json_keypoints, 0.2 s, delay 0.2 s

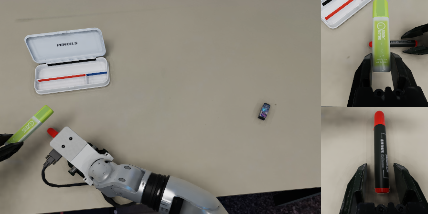R 295 176 13, 52 63 -58, 77 -63 0, 37. L 291 279 114, 62 -53 -57, -64 -77 2, 24. Camera 89 -20 665, 44 -2 -90, -4 -100 0
{"right": {"points": [232.8, 101.0, 82.7, 272.8, 194.1, 12.5, 316.6, 158.2, 12.7]}, "left": {"points": [216.6, 343.1, 182.8, 277.2, 262.2, 114.5, 305.4, 295.6, 113.8]}}

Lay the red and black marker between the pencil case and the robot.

{"right": {"points": [227.7, 104.5, 90.0, 265.1, 198.6, 19.6, 310.6, 163.4, 20.2]}, "left": {"points": [216.9, 343.1, 183.0, 285.0, 271.2, 114.5, 297.9, 286.5, 114.2]}}
